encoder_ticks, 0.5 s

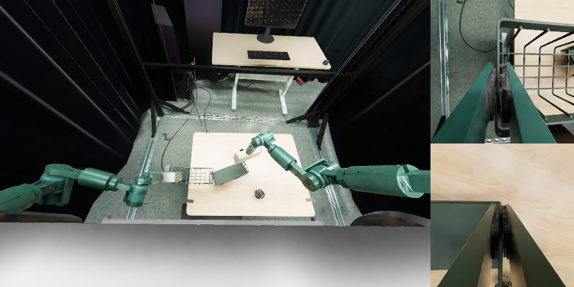R joints -71 91 78 -51 3 64 3, 432 -199 80, 8 2 -100, 38 -92 1, 4. L joints 60 67 1 -103 -9 79 -106, 296 223 184, 34 -9 -94, -1 -100 9, 6. Torso joints 58. Base. Camera 60 1 987, 48 -2 -88, 1 -100 2
1238,3079,2938,1471,2087,2781,2082,4,2730,2816,2062,881,1944,2950,847,6,58,0,0,2048

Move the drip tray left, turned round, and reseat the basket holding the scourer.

1248,3106,2973,1525,2042,2745,2186,0,2730,2816,2062,881,1944,2950,847,0,58,0,0,2048
